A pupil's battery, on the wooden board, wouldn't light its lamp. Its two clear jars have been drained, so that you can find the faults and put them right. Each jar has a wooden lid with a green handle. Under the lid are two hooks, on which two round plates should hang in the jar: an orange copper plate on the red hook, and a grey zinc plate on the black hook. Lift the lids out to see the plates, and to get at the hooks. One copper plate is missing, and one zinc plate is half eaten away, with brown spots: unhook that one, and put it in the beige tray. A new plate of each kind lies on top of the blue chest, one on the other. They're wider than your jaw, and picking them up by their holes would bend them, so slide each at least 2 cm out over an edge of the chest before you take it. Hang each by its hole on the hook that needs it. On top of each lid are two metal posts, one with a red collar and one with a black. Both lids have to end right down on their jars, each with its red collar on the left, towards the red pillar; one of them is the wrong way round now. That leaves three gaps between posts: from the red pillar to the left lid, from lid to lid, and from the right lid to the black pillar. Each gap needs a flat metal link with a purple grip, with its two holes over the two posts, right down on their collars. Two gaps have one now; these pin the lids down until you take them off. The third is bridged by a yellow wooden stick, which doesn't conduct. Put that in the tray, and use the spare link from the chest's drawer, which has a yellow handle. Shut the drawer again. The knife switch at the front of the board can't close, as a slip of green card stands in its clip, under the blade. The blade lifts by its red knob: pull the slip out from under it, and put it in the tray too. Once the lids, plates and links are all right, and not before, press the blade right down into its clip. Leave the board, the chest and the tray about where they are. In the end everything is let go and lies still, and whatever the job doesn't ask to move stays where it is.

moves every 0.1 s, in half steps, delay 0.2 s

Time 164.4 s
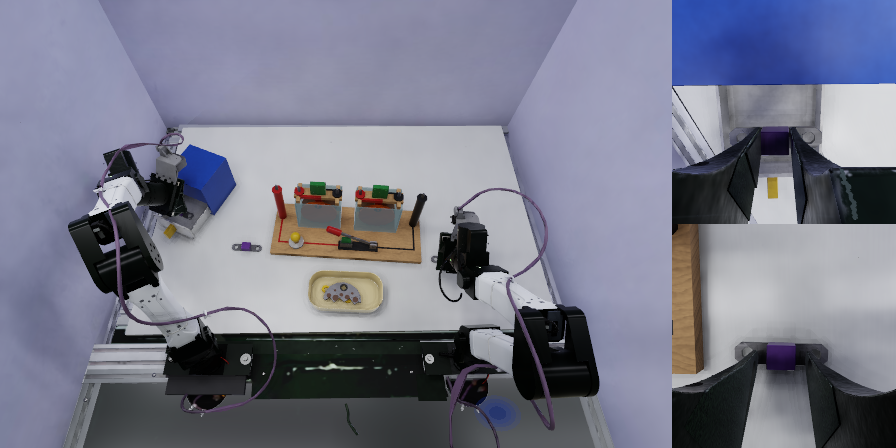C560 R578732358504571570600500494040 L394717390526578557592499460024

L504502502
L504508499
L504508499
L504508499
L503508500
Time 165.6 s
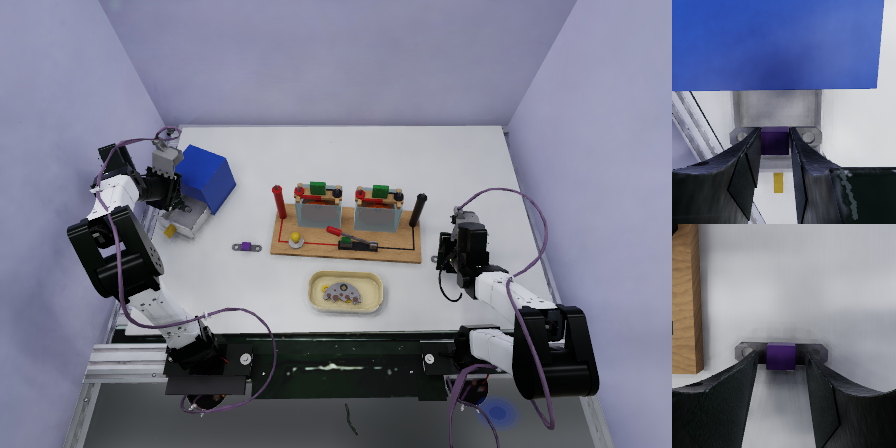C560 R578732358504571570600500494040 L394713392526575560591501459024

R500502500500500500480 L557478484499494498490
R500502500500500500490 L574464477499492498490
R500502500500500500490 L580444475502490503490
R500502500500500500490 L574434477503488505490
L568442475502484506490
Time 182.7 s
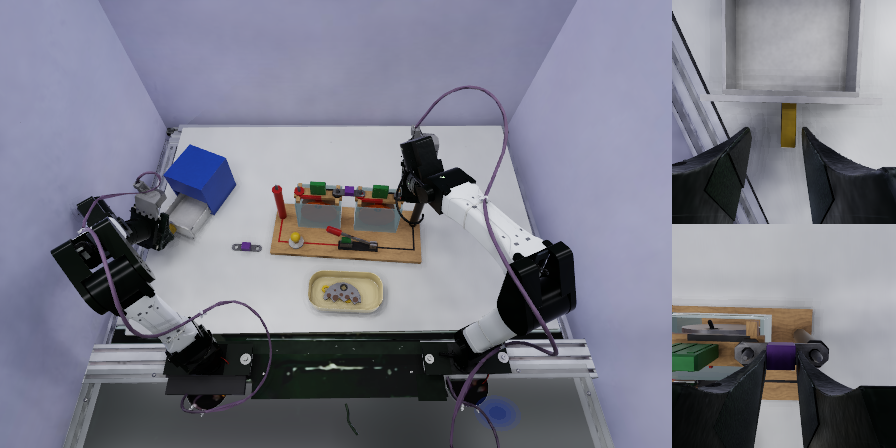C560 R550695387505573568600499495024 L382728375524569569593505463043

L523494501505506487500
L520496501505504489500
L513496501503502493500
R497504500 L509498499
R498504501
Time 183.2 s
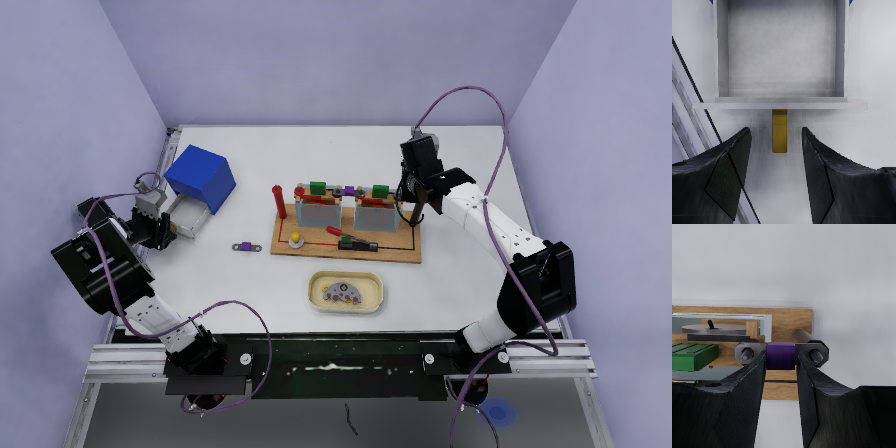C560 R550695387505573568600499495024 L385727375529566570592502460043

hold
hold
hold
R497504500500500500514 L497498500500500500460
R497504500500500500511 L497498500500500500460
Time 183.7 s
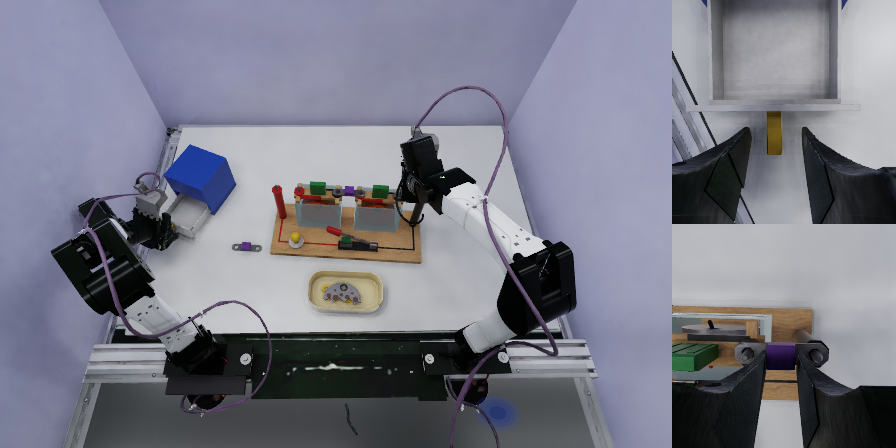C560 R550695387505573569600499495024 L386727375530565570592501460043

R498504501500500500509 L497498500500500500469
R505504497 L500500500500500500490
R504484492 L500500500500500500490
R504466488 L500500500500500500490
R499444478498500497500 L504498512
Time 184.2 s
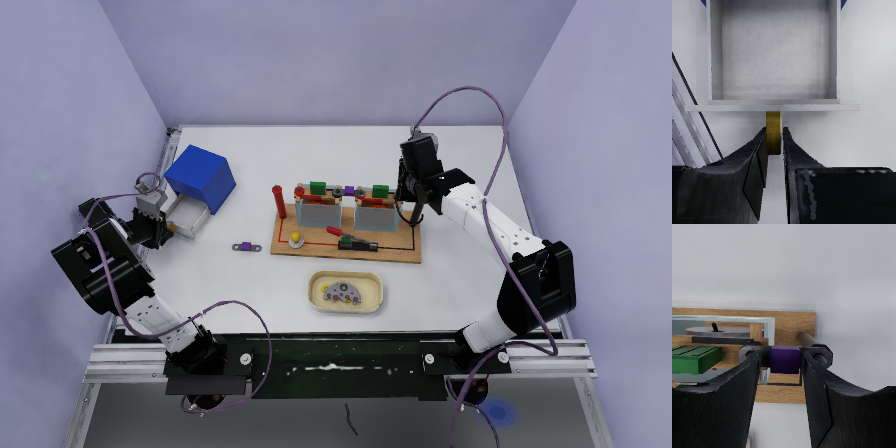C560 R549695387503572569600500496034 L386727375530565570592501460011

R495422469498500494500 L510498525
R479422449500496486500 L514498537
R467430428501494477500 L519498548
R468442430501494477500 L517498545
R480446423503500473500 L514498544
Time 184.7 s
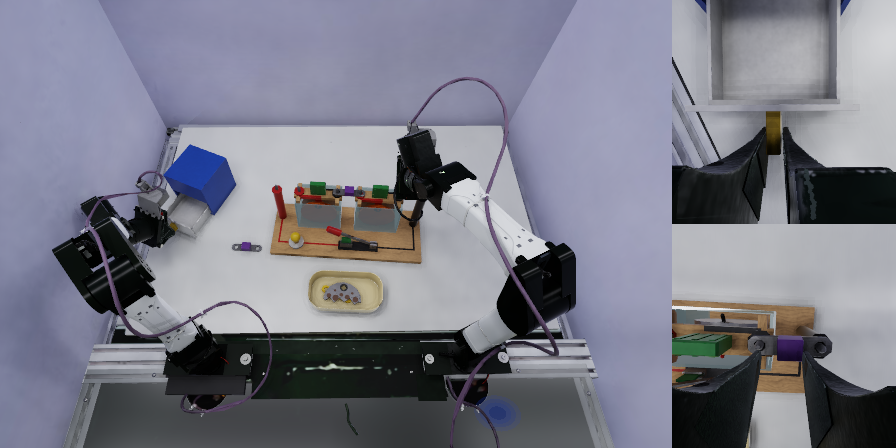C560 R546690384503573568600496499034 L387727377530565570592501460011

R492442425507504471500 L514498541
R491440421509504467500 L514498544
R497442433508506473500 L511498536
R497444436509506471500 L511496536
R498450438509506467500 L513496540
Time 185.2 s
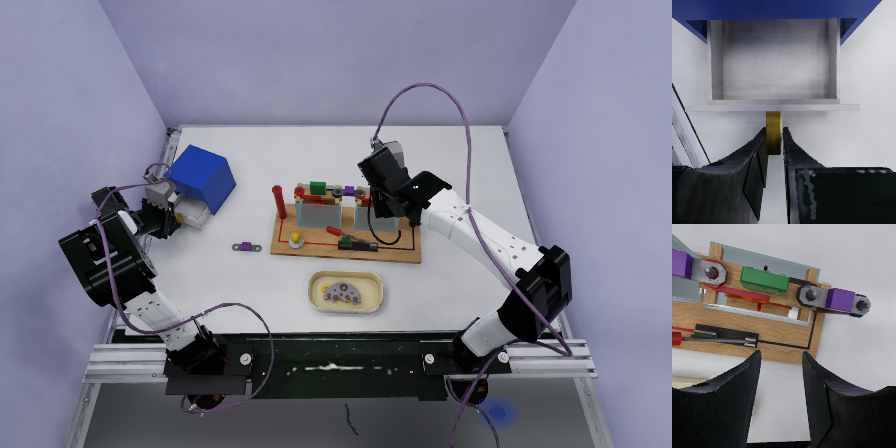C560 R532686371505573568598482512034 L390727383530565570592501460011

R492458433508504463500 L514496544
R475474432506500457526 L516496547
R475486440507500451526 L516496547
R493486459509504454519 L512496541
R490496472511502453500 L510496535
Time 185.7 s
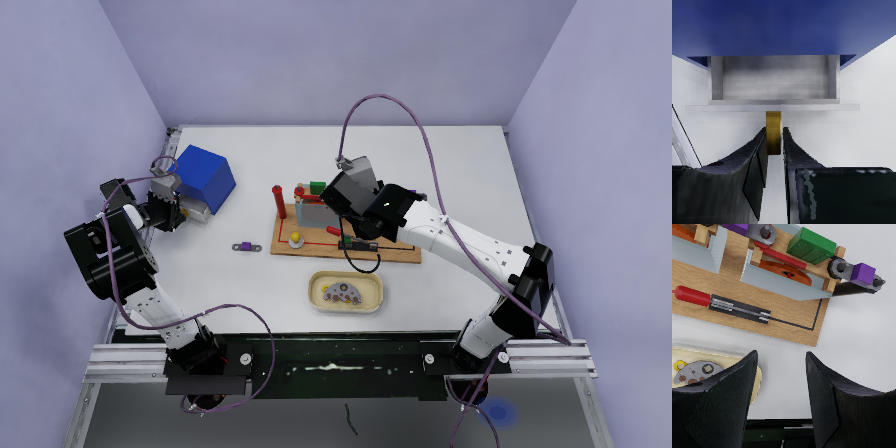C560 R521683359510571570592467520049 L392727389530565570592501460011

R489500484513498452500 L507496531
R491492494516498460500 L507496527
R483504504515496458500 L507496527
R481508511516494460500 L506496525
R476508522517494461500 L506496525
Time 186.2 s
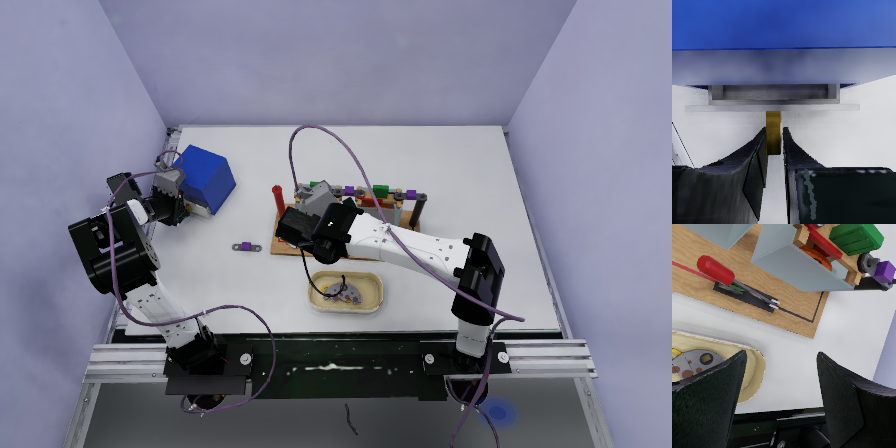C560 R511690353521568571580447526060 L394727392530565570592501460011

R472516527516490460500 L503496522
R470518526515488458500 L502496520
R466512529515486458500 L501496516
R469516539516486460500 L501496516
R475516544516486460500 L501496516
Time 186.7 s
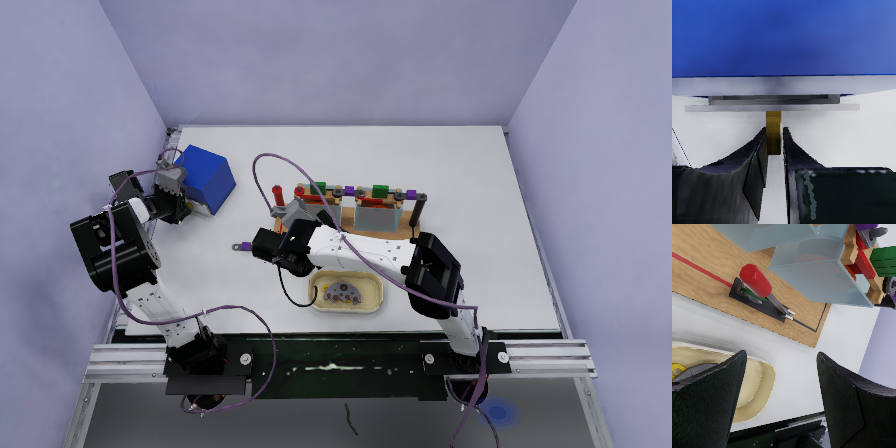C560 R502702355529562573568433530060 L394727394530565570592501460011

R490498539514490468500 L501496516
R502488545516492477500 L499496513
R514480548516494484500 L499496508
R517474549515498487500 L496496505
R530480550514500485500 L496498505
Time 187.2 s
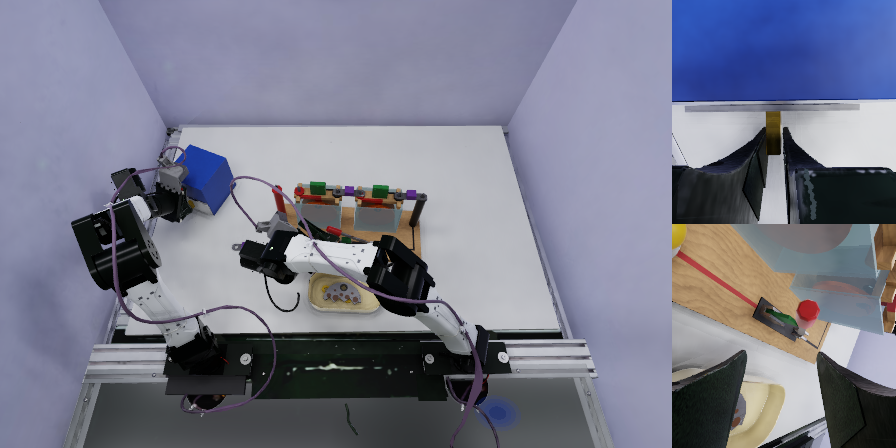C560 R496713359532557575554424535060 L395727395530565570592501460011

R533478547512502486500 L496498505
R533484540512500486500 L496496505
R534480535512502486500 L496498505
R531474530511502488500 L496496505
R525474529511502492500 L496498505
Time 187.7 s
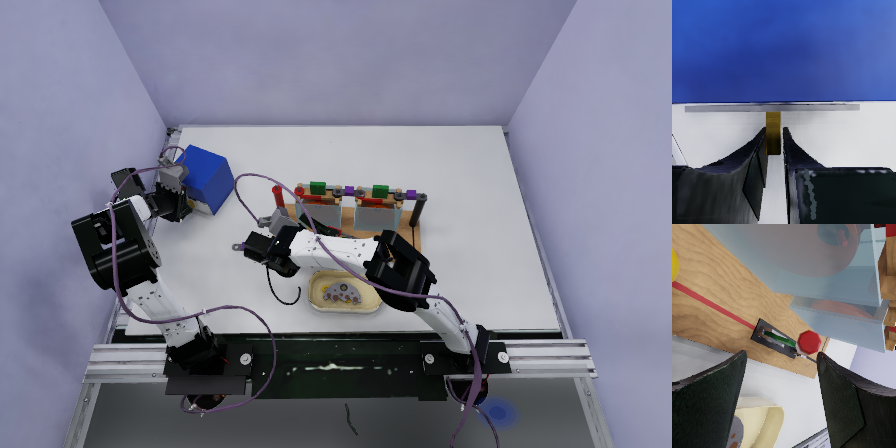C560 R497716365532556577553422535060 L395727395530565569592500460011

R525476529510504493500 L496496505
R527478528510504493500 L496496505
R524476524508504494500 L496498505
R525474519507502493500 L496498505
R525472514507502493500 L496496505
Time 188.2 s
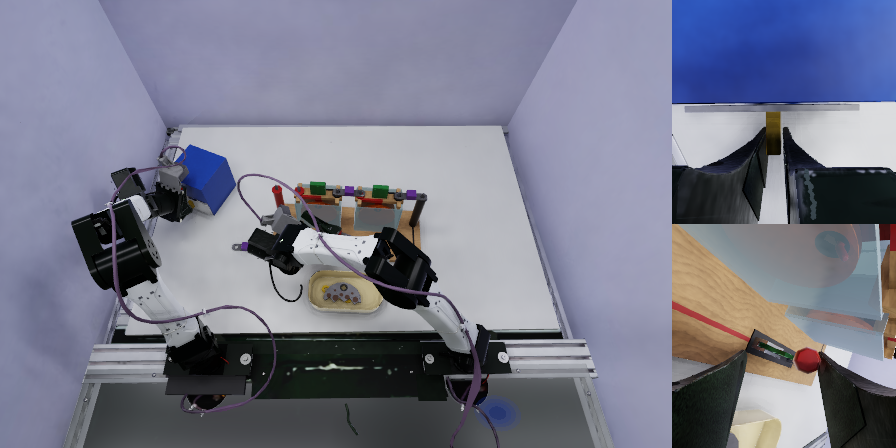C560 R498717368532554578552421533060 L395727395530566569592500460011

R522470511507504493500 L496496505
R521468509507504495500 L498498504
R520466508507504495500 L498498504
R520466508507504495500 L496498505
R520466508507504495500 L498496504
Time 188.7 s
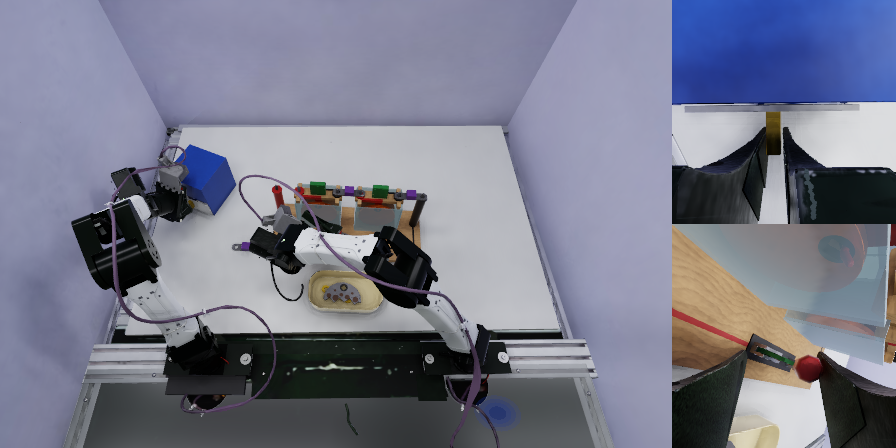C560 R498718369532553578550420534060 L395727395530566569592500460011

R519468506507504495500 L498496504
R515468504507502495500 L498498504
R510472500505502497500 L498498504
R504480499 L498498504
R502492499 L498498504
L498498504
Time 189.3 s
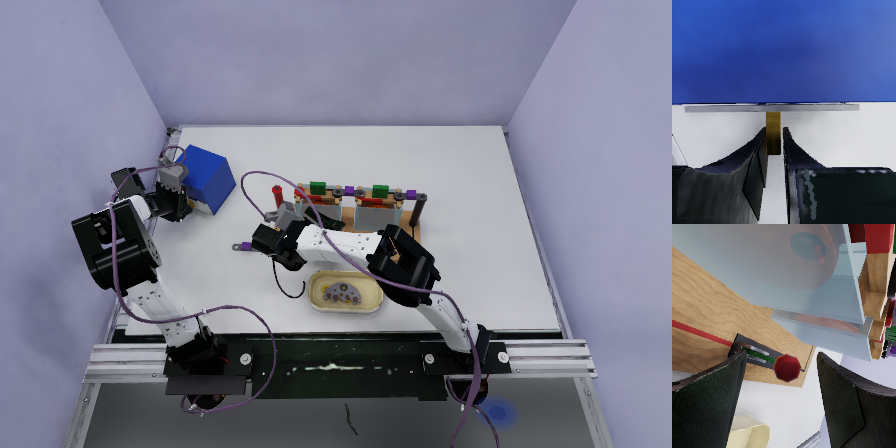C560 R501715370534551579549419531060 L395727395530566569592500460011

R494502502 L498498504
R491502501 L498498504
R491502501 L498498504
R494502502 L498498504
R496504501 L498496504
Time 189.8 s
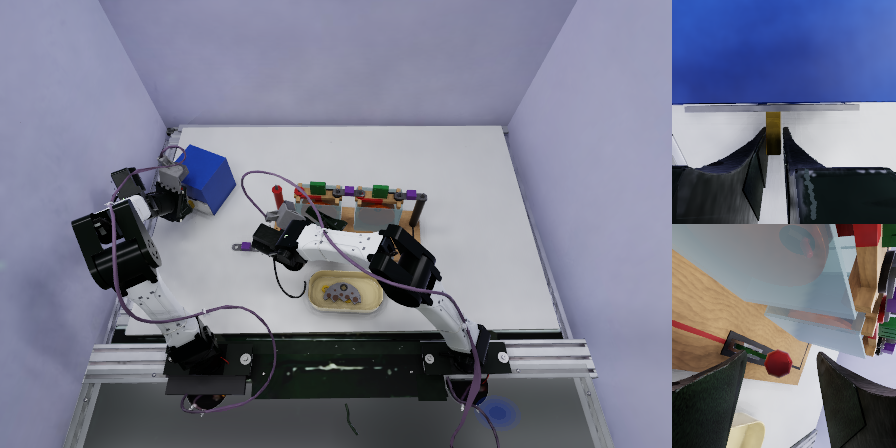C560 R502714370535550579548418531060 L395727395530566569592500460011

R497506500 L498498504
R497506500 L498498504
R497506500 L498498504
R502498499500500510467 L496496505503498500525
R507490500501500519467 L496496505503498500525
R518478497502498535476 L496496505503500500523
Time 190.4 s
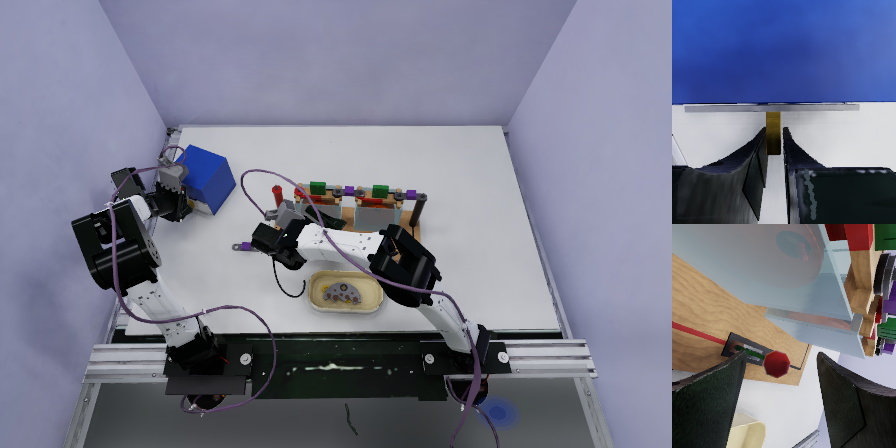C560 R501713370535550579549418530055 L395727395530566569592500460012

R528464498503498549500 L497502495
R532454500503498559500 L491494477
R528452505503498564500 L485482464498502504500
R525464507503496559500 L479462446
R521476505502494555500 L475440430
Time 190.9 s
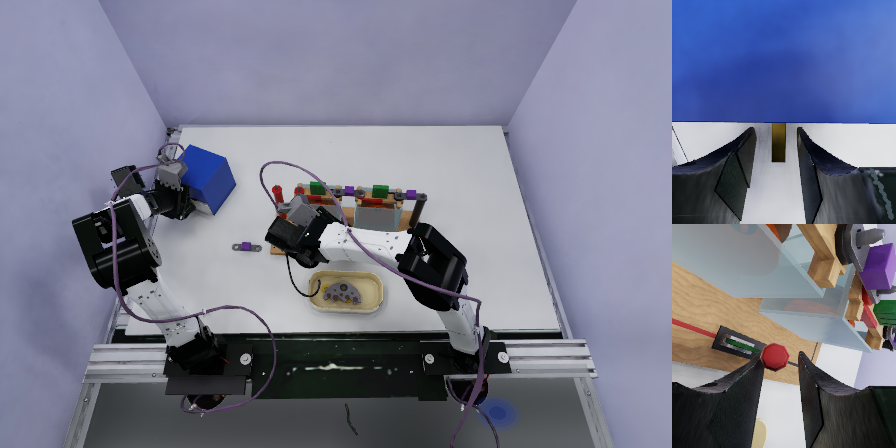C560 R507708369525554580566430527027 L395726397530564571592500462035

R512484506502492545500 L479434432
R516486506502492545500 L487430426500506500500
R521484505503492549500 L493436424499508498500
R531484503505492555500 L512450426495506496500
R538482502506492557500 L529456433498504497500
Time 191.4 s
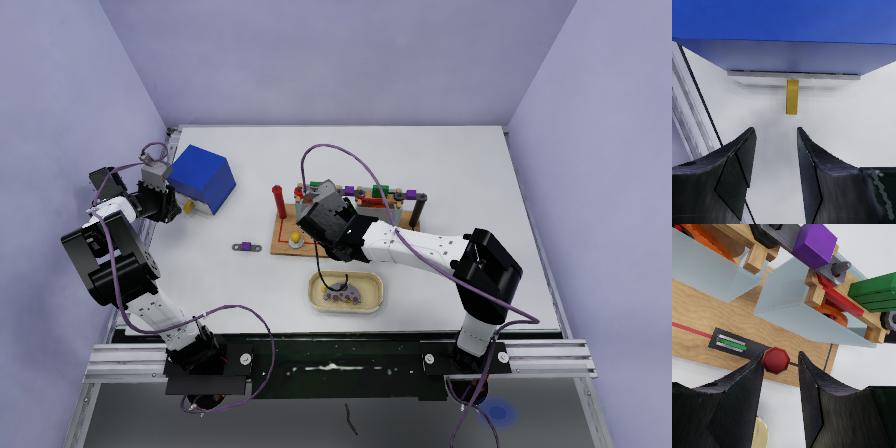C560 R513702369509558581584452525027 L388717389526565572593502464035

R534486503505492555500 L563472444498500497500
R524492503505490553500 L587496444495496496500
R511496505505490545500 L591518448491494494500
R505498504505490543500 L587524456490488497505
R504500502506490540500 L574524463493480500505
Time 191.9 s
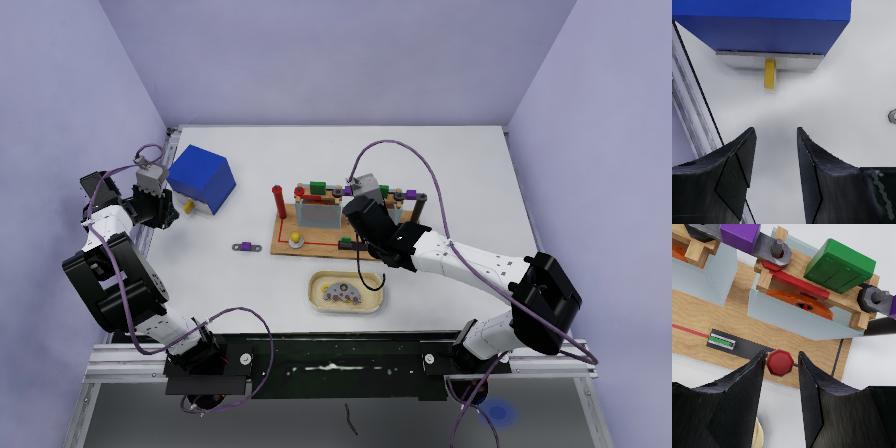C560 R524699368492556583595479523027 L395710380526564572594502465035

R507500503506490540500 L576526459491476501500
R502500503505492531500 L553518468494480502500
R495500503504492527500 L548516471495476503500
R490500502503490522500 L549522468494474502500
R490504500502490520500 L566530458492472503500
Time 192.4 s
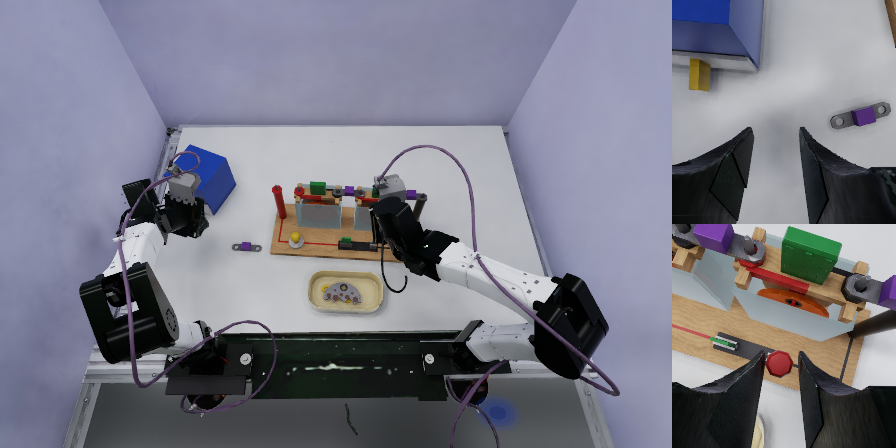C560 R529698368482552583597496523027 L412712375523566571595500469039

R490506497503490518500 L551524464494478502500
R489506498504492512500 L543520467495474503500
R487506499502492510500 L544524469493472505500
R487506499503492508500 L552530463492472506500
R487508499503492508500 L557530463492474503500
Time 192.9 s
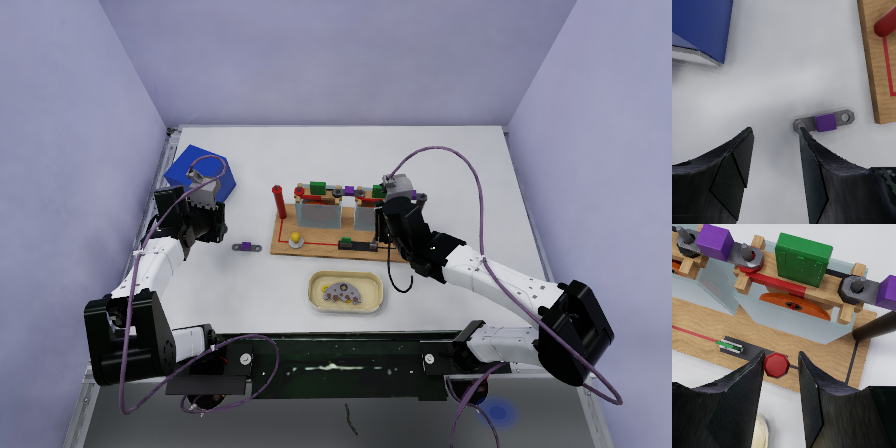C560 R529698369478550584597503523027 L425713371517568572598499478039

R487506499502492506500 L535526466493472505500
R488504501502492506500 L519526472496472505500
R490498502502494506500 L501522477496476505500
R492496503 L493530483497482507500
L486532488497484507500
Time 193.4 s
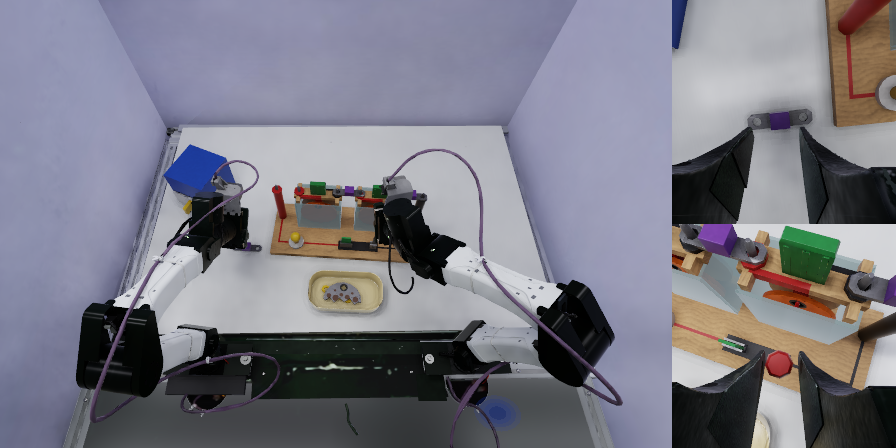C560 R529699368475549583597505525027 L439716367511570570599498486039

L489538488497488507500
L491542487497490507500
L489538488497492507500
L486536488497494507500
L484534491497496507500
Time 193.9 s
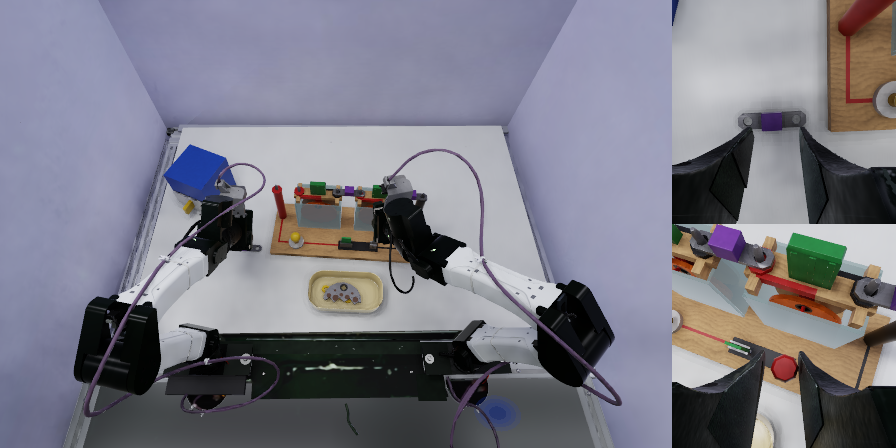C560 R528698369473548583596507527027 L440719367507570571600498492039

L484538491497496507500
L485536489496496508500
L484530487497496507500
L484522487497496507500
L484520487497496507500
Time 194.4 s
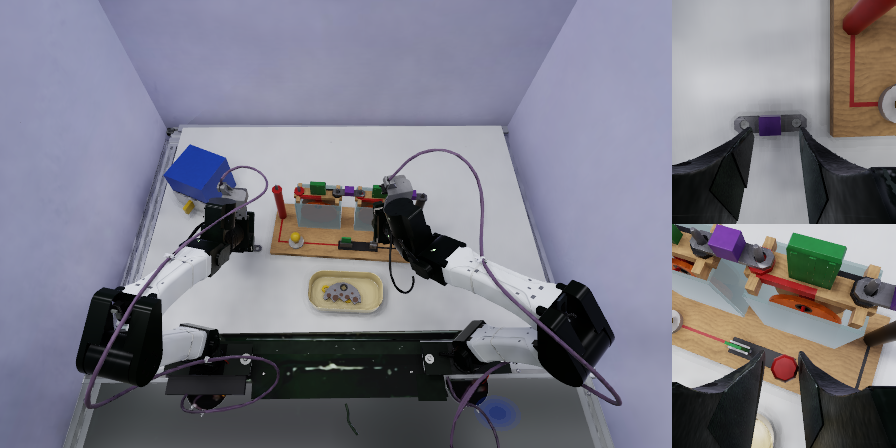C560 R528698369473548583596507527027 L440721368507570571600498492039

L484522484496496508500
L483522483496498508500
L484520484496498508500
L490512490
L493502497
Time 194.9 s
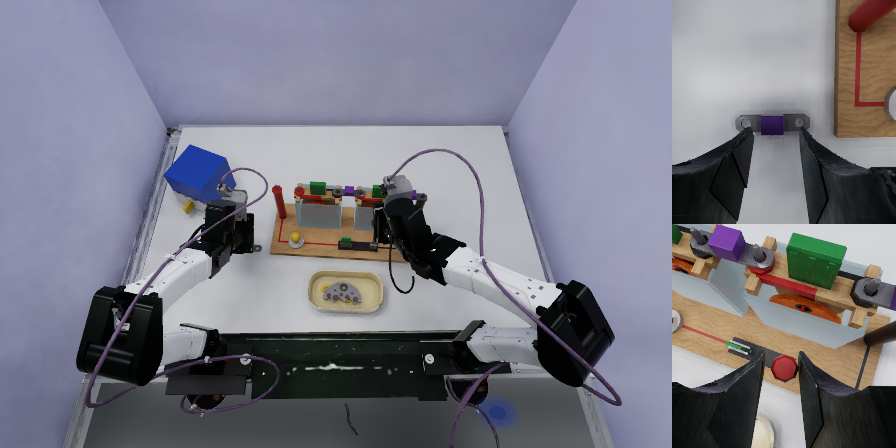C560 R528698369473548583596507527027 L439723367505571570600499494039

hold
hold
hold
hold
R502500499502500499515 L499510506
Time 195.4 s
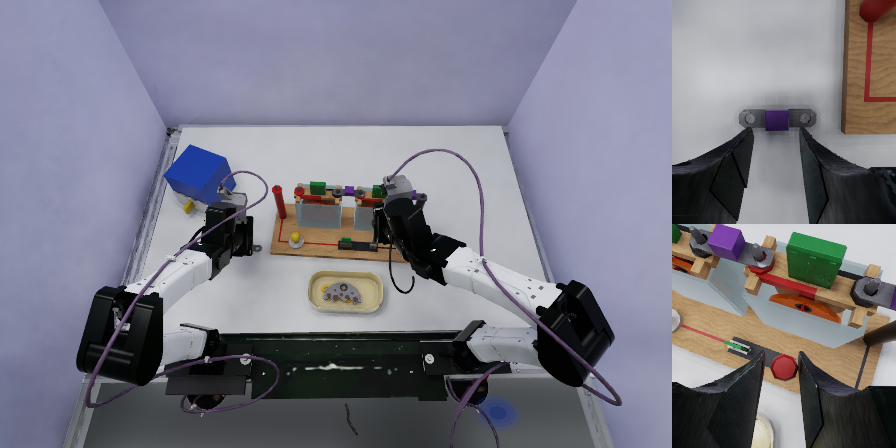C560 R528698369473548583596507527027 L438724366503572570600501494039

R500500500502500499515 L498522511
R501492484500500500511 L499534513
R503486469 L501544512
R503482449 L501538509
R502482433497502500500 L501530512
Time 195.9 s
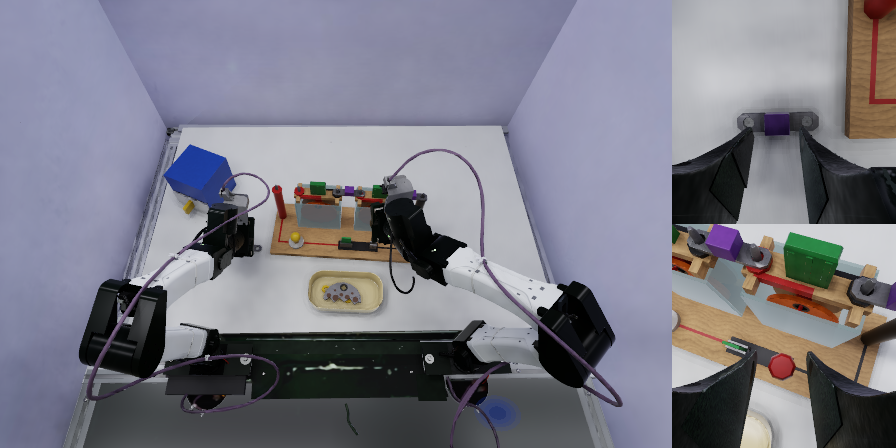C560 R529698368474548584596506526041 L438728367503572569600502493039

R484510425490508497500 L501514512505498497500
R472538425482518495500 L501504512505498497500
R458562434477526492500 L500502507
R452566446477534492500 L500502503
R463542468485534496500 L498504501
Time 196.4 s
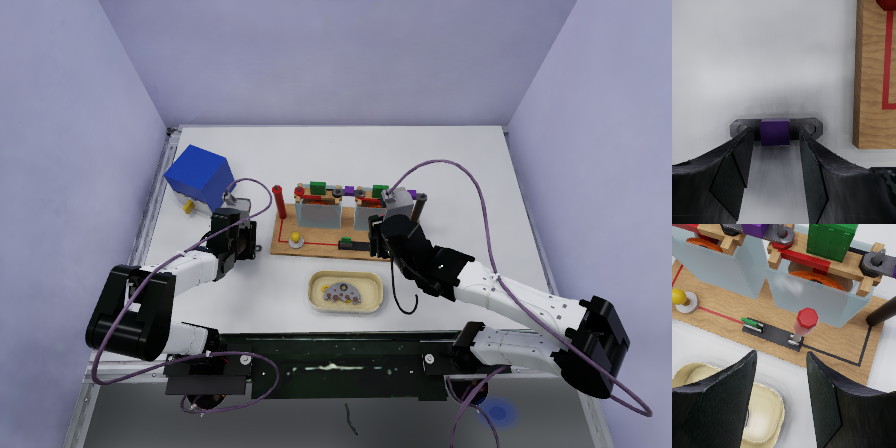C560 R525695356474549583596505527041 L438732368503571570600502493039

R458536495488536501510 L500504500
R454536515488540501510 L499504498
R462526519491532501508
R460532530490530500500
R464532540490528500500
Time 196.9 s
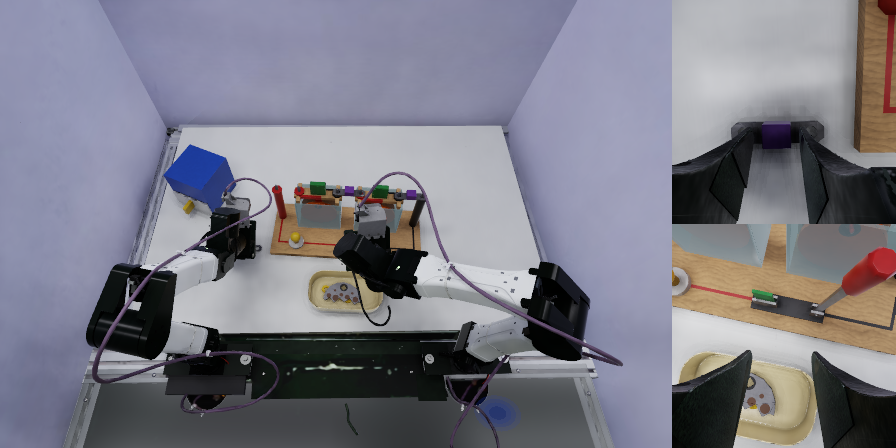C560 R516705352490560580599501512051 L438732368503571570600502494039

R464524542493526500500
R471540550494522499500
R491548546494518499500
R496538539497514500500
R492534540500510503500
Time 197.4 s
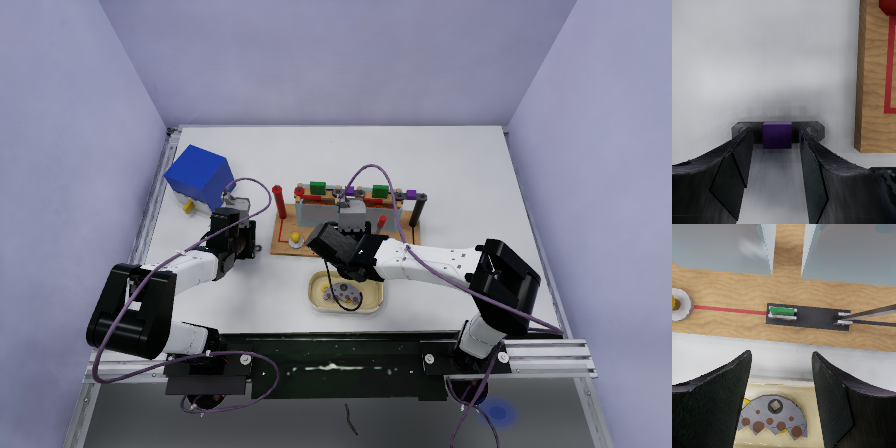C560 R509712358500564577600499500051 L438732368503571570600502494039

R485526538502506506500
R482524537503504508500
R483520529502502506500
R486522525
R485522520
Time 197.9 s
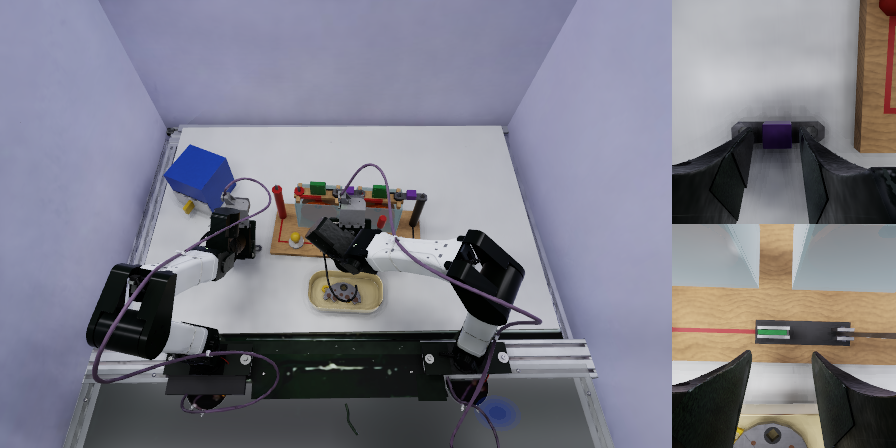C560 R510718364506565576600498494051 L438732368503571570600502494039

R488526518
R491528516
R491530516
R493530515
R495532513
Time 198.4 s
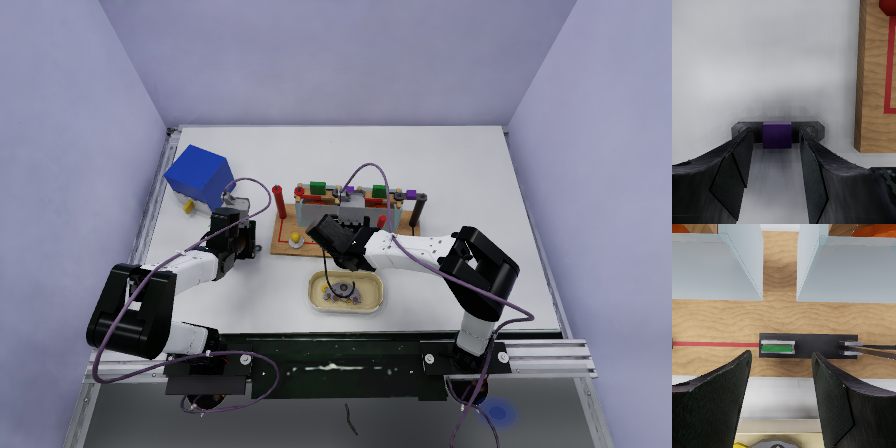C560 R509720367505564577600499494051 L438732368503571570600502494039

R494528509
R495524503
R496522501
R497522500
R496522498
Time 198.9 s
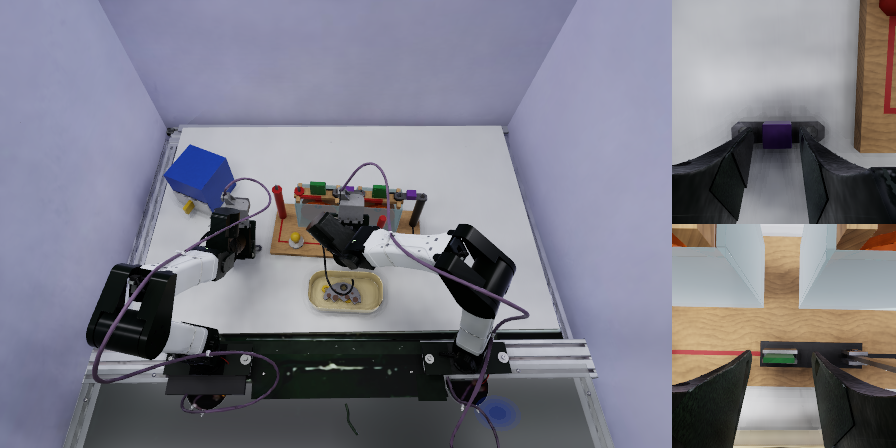C560 R509721369505563577600500494051 L438732368503571570600502494039

R496522498
R499520498
R499514498
R500506500
hold
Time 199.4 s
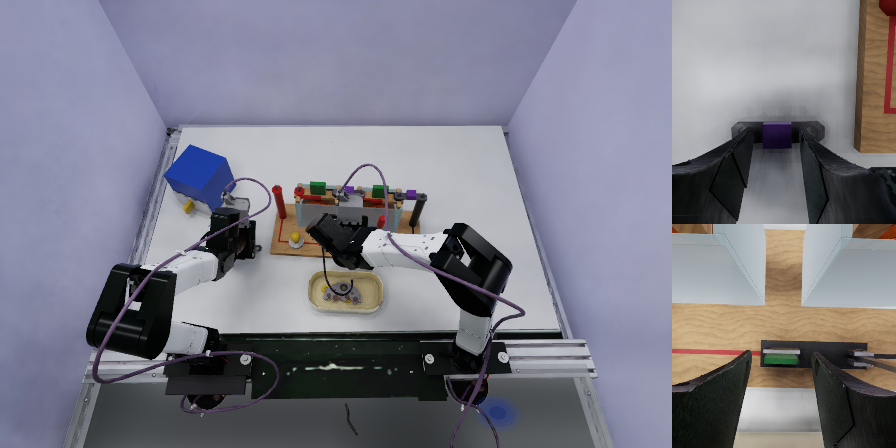C560 R508723369505565576600499495051 L438732368503571570600502494039

hold
hold
hold
R502502499500502500466 L502502499500500500474
R502502499500502500466 L502502499500500500474
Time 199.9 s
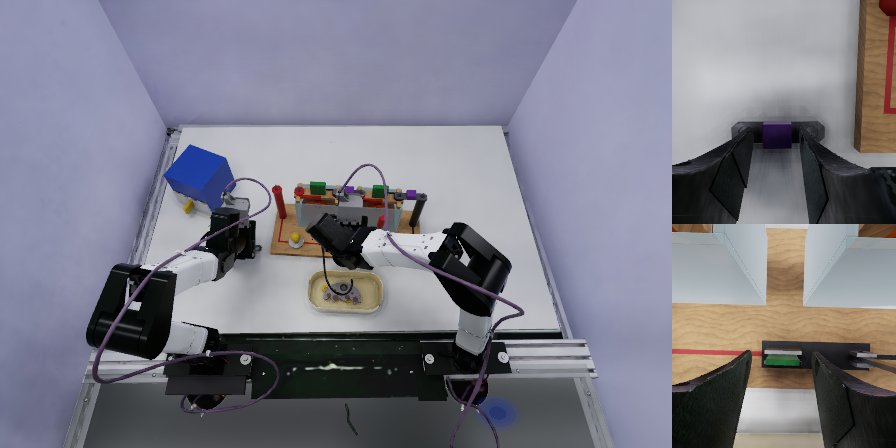C560 R508724369504565576600500495051 L438732368503571570600502494039

R502502499500502500474 L500502500500500500480
R502502499500500500492 L500502500500500500490
R502500499500500500492 L500502500500500500490
R502500499500500500492 L500502500500500500490
R502486499 L500484500
R502470499 L500466500
R502450499 L508434504
R502432499 L518402515
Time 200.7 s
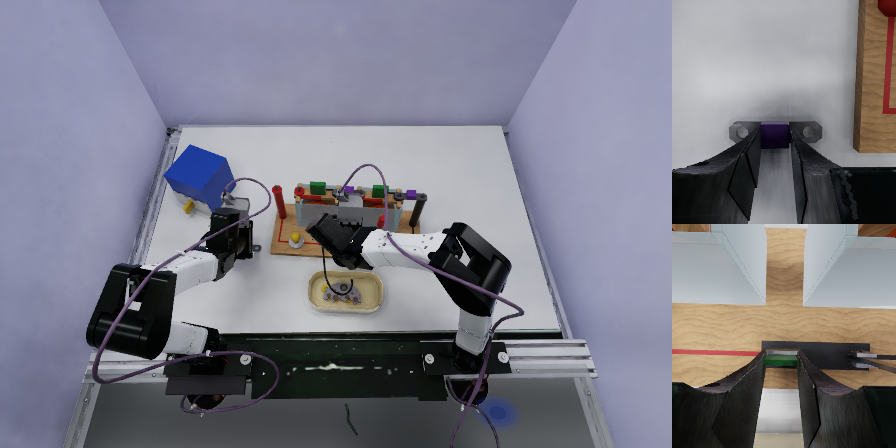C560 R508724369504565576600500495025 L438732368503571570600501494024

R500426500 L532378536508502497490
R498424501 L542370549512500496490
R498430501 L544382542510500498490
R498442501 L530416528506498498490
R498450501 L525416529506496498490
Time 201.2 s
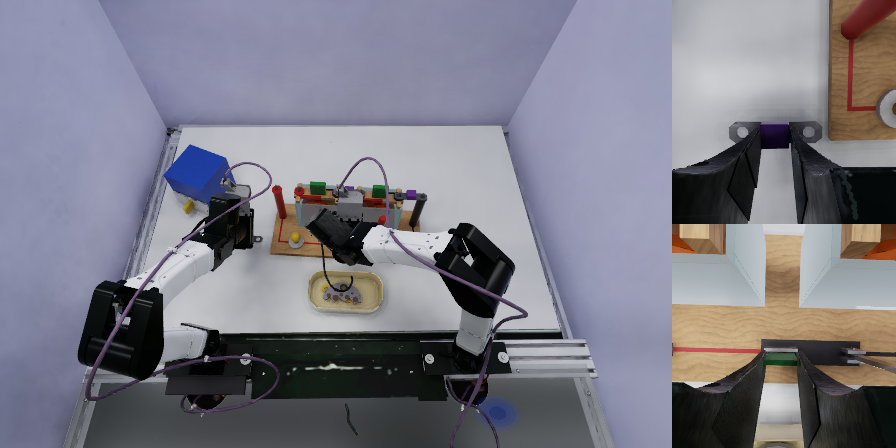C560 R509719369505566575600498495025 L442719370505572569600500492024

R497454502503500505490 L527410532507494500490
R493452505505500507490 L536392541509494499490
R492452506506500508490 L532406539512496499490
R492452506506500508490 L531412537509494499490
R490456507506500508490 L531418534507494500490
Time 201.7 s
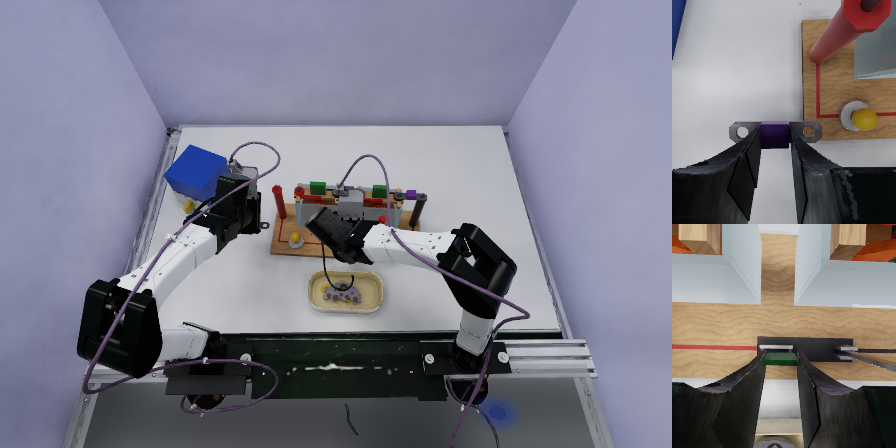C560 R510718368507566574600496495025 L448706374506572570600500492024

R492470506503500505490 L544406542507496500490
R497490502 L535414539510496498490
R500506497 L539416541512494496490
R502512496 L541422542510494498490
R502510499 L554414550510494498490
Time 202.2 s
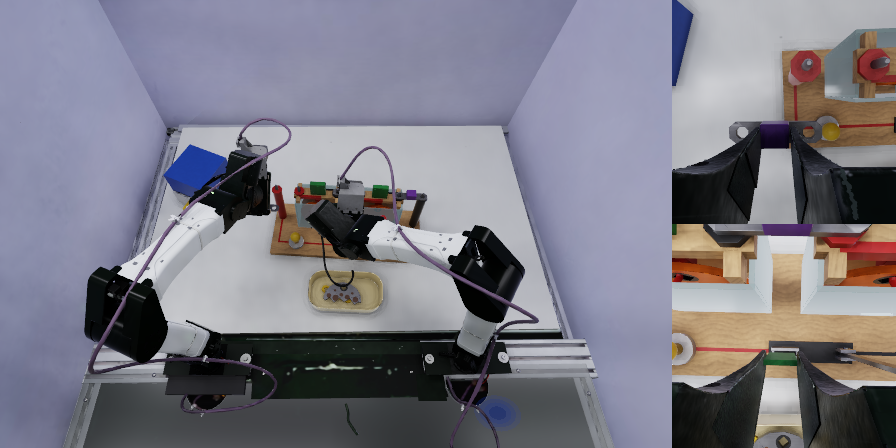C560 R508711369504564576600501495025 L455695379506571570600499492024

R500510500 L563408556514496495490
R500508500 L556412551514494495490
R500508500 L540428540512494496490
R500508500 L531442534510494498490
R500508500 L528452529510494498490
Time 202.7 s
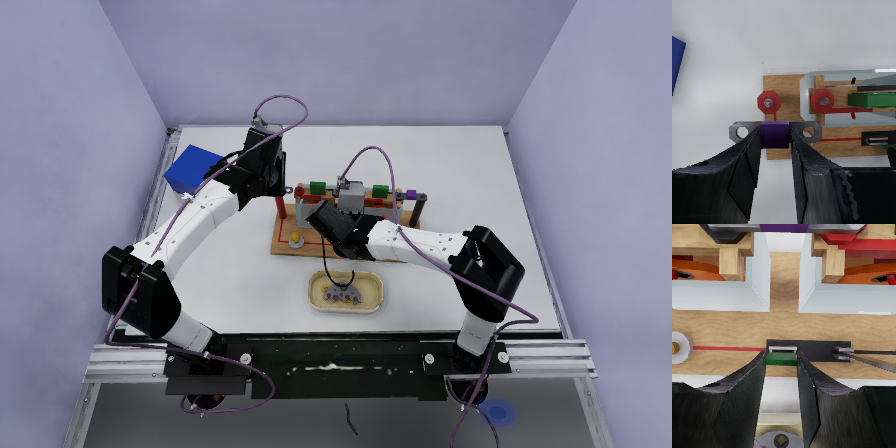C560 R508711369504565576600500495025 L465686387507570571600499492024

R500508500 L522468524510494498490
R500508500 L517478520512494496490
R500508500 L510482518512496496490
R500506500 L508486519513496498490
L508490519513496498490
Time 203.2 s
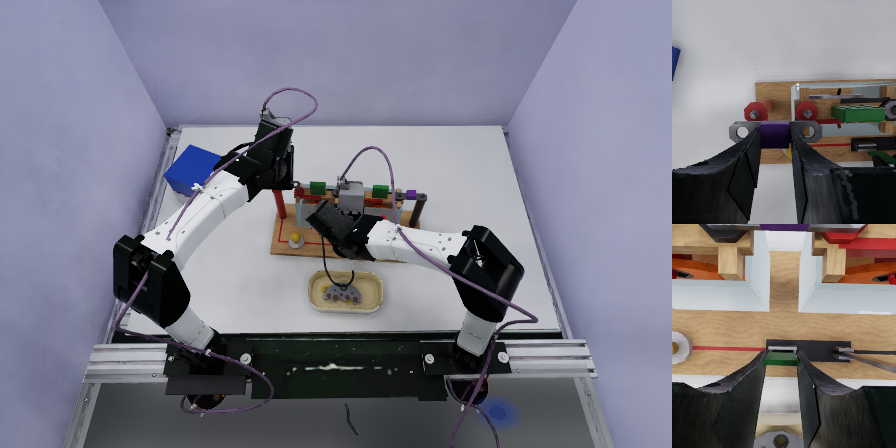C560 R508712369504565576600500495025 L469685389506570571600499493024

L507494517513496498490
L507492517512496496490
L510492518512496496490
L510484518514496495490
L511480519514498495490
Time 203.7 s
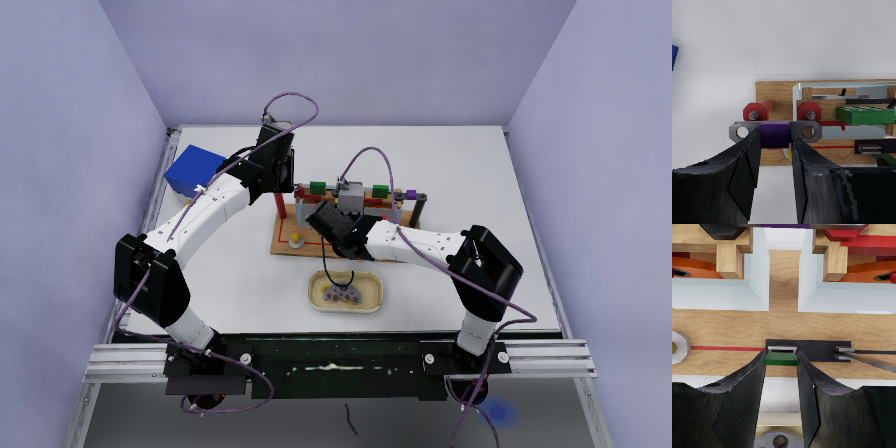C560 R508712369505565576600499495025 L468688389505571571600499493024

L510476518512498496490
L510474518512498496490
L510472518512498496490
L510472518512498496490
L509474516512498496490
